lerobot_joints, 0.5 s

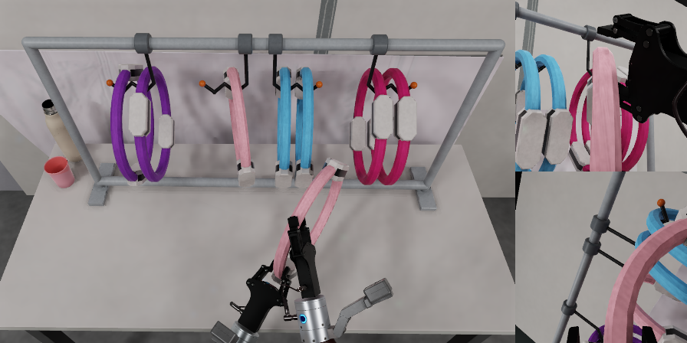R joints -13 15 -31 -123 61 -27 3, 414 -76 322, 87 15 47, 49 -35 -80, 47. L joints 7 19 42 -102 -4 -35 11, 379 -46 204, 74 -51 44, -57 -82 0, 22. Camera 1 1 1008, 62 -1 -79, -2 -100 -1
{"right_j1.pos": -13.2, "right_j2.pos": 14.9, "right_j3.pos": -30.9, "right_j4.pos": -123.4, "right_j5.pos": 61.1, "right_j6.pos": -27.3, "right_j7.pos": 2.6, "right_grip.pos": 68, "left_j1.pos": 7.4, "left_j2.pos": 19.1, "left_j3.pos": 42.2, "left_j4.pos": -101.6, "left_j5.pos": -4.0, "left_j6.pos": -35.2, "left_j7.pos": 10.8, "left_grip.pos": 31}

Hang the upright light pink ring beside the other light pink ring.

{"right_j1.pos": -25.8, "right_j2.pos": 26.9, "right_j3.pos": -22.3, "right_j4.pos": -126.8, "right_j5.pos": 67.7, "right_j6.pos": -29.7, "right_j7.pos": 10.5, "right_grip.pos": 99, "left_j1.pos": 20.6, "left_j2.pos": 31.5, "left_j3.pos": 38.6, "left_j4.pos": -111.3, "left_j5.pos": -3.7, "left_j6.pos": -38.9, "left_j7.pos": 14.4, "left_grip.pos": 0}
